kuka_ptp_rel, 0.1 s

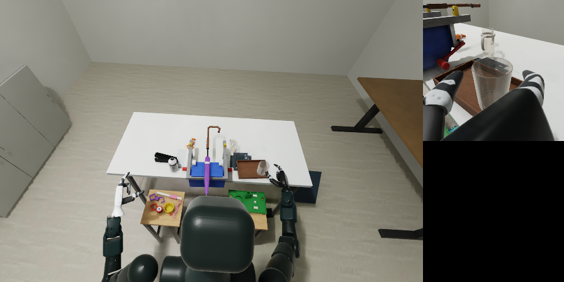R joints -30 -32 -2 32 -1 3 2, 600 -330 105, 68 72 -14, 73 -69 0, 72, tips 12 52 189, 29 138 188, 7 87 132, -14 98 127, -34 112 121. L joints 6 34 28 -25 -14 0 -1, 349 386 274, 64 -71 30, 63 71 32, 99, tips 5 68 195, -8 167 190, 15 94 146, 37 102 140, 57 114 132. Camera -41 1 1134, 62 4 -78, 10 -99 2

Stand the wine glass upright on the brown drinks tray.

R: PTP_REL {A1 1.18, A2 -0.52, A3 0.37, A4 -1.52, A5 -0.35, A6 -0.73, A7 1.11}
R: GRIP(77.0)
L: GRIP(98.3)
